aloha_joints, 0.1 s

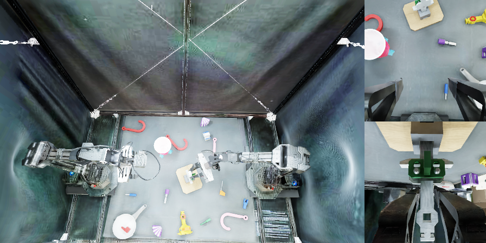R joints -14 -1 41 69 24 86, 8 -42 113, -25 66 -71, -93 -37 -2, 18. L joints -4 -34 19 3 80 -5, -4 212 299, 1 -39 -92, -100 -1 -1, 61. Camera -219 16 1240, 44 -1 -90, 1 -100 1
[-0.074, -0.586, 0.340, 0.049, 1.389, -0.089, 1.00, -0.239, -0.020, 0.716, 1.208, 0.427, 1.510, 0.29]

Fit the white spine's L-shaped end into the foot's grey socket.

[-0.074, -0.586, 0.340, 0.049, 1.389, -0.089, 1.00, -0.257, -0.030, 0.742, 1.224, 0.433, 1.481, 0.00]
